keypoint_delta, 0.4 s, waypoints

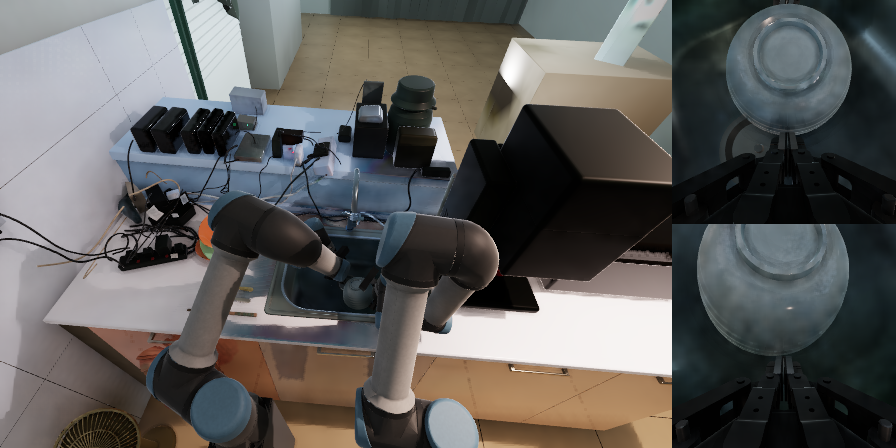R 185 1080 570, -5 97 23, 59 -16 79, 1. L 52 1085 662, 43 86 -29, -57 0 -82, 1. Camera 973, 2 74 67, 100 -2 0

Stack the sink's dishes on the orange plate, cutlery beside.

R506487495482493522477495515 L500503501509495498504495491
